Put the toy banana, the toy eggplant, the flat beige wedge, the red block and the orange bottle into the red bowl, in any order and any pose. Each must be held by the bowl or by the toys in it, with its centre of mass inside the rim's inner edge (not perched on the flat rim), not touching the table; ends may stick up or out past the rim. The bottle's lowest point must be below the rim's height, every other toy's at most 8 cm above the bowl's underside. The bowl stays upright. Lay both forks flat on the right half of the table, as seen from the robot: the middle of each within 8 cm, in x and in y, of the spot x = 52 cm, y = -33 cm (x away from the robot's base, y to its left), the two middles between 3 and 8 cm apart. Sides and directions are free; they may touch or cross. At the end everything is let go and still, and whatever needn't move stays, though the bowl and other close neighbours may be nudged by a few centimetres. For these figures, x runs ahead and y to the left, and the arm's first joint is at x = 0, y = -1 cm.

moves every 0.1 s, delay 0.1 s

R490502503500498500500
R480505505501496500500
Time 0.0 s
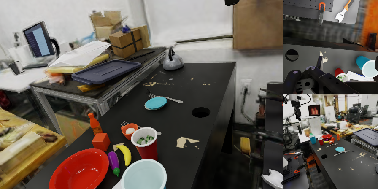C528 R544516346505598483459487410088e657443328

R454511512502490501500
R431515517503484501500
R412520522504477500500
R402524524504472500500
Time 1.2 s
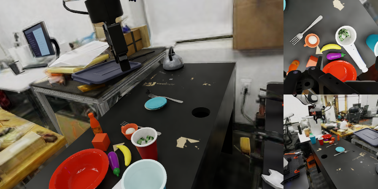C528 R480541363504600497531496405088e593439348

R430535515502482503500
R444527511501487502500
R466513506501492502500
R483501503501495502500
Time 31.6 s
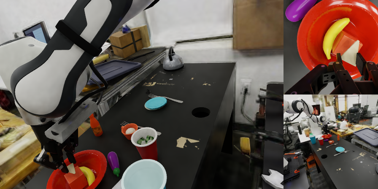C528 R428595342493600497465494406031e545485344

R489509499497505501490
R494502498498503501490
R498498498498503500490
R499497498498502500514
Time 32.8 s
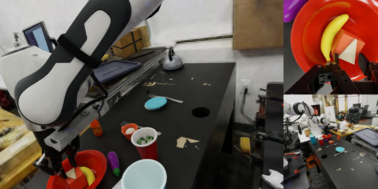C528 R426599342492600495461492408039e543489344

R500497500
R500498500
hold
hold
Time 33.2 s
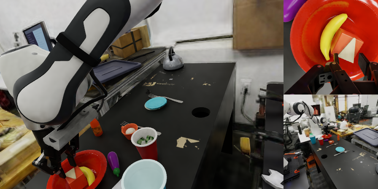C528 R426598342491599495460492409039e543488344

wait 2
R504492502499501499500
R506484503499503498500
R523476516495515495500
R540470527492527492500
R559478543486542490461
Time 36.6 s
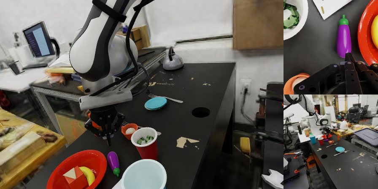C528 R454598361491596474408483466002e555468355

R499501501500499500540
R499501501500499500540
R499501501500499500538
R499501501500499500529
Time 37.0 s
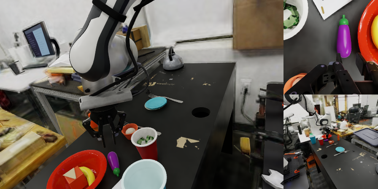C528 R454598361491596474408483466036e555468355

R499501501500500500520
R499501501500500500510
hold
hold
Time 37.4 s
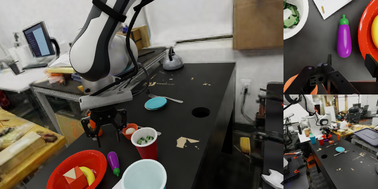C528 R454598361491596474408483466060e555468356

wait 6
R499502501497503497500
R499503502494506494500
R497508502485515488500
R493512502477524483500
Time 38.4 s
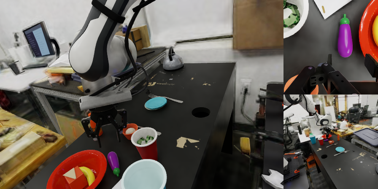C528 R454598362494596472406485468060e554470357

R491515500472528482500
R489518498469530483500
R489523491477522489500
R489526486486514493500
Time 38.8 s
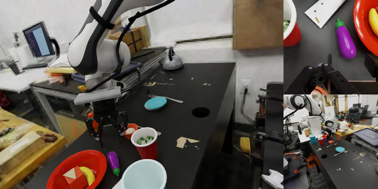C528 R455603363499587450400496495060e551479364

R490523481493507496500
R491516478496504497500
R492509481498503498500
R493505487499503498500
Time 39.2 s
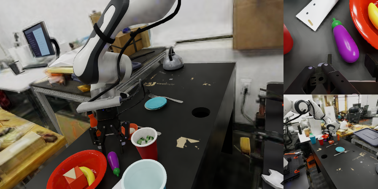C528 R454610360499582443400499501060e548487368

R496500491500503499500
R499498493500503499500
R499497495500503499460
R499497495500503499460
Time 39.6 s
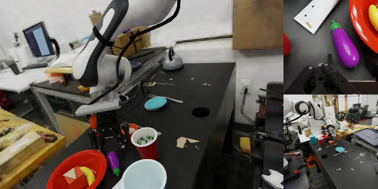C528 R453611359499582443400499501058e548488367

R499497495500503499460
R499497495500503499460
R499497495500503499463
R500497496500503499470
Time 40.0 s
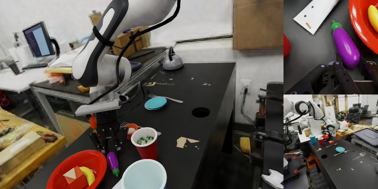C528 R453611358499582442400500502031e548488367

R501497497500502499470
R502498499501501499470
R503498500
R503498501
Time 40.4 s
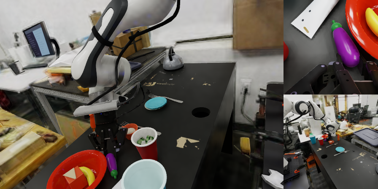C528 R452611357498581442400500504031e548488367

R503498501
R503499501
R503500501
hold
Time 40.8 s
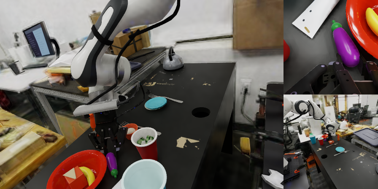C528 R453610357498582443400501504031e548488366

hold
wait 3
R501495503
R503491507
R509478517501498501490
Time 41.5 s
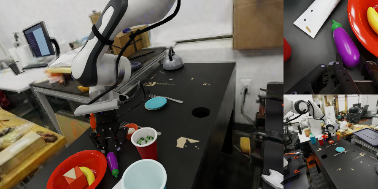C528 R453610358498582443400501504031e548487366

R516467525502495501490
R523448536507486501490
R529433543511477501490
R521427536514472501490
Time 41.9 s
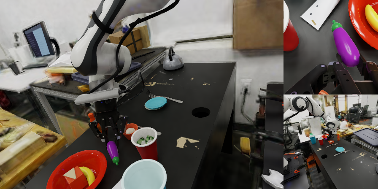C528 R455602366500585447400499499031e551481366

R511428526515470502490
R489448498517468504490
R468468476518466505490
R450494456519464506490
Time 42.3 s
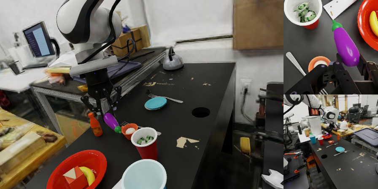C528 R456580372507592462404496471031e555471362

R438512447518464507490
R441535455515470506490
R447552467511477506490
R462559489507486504490
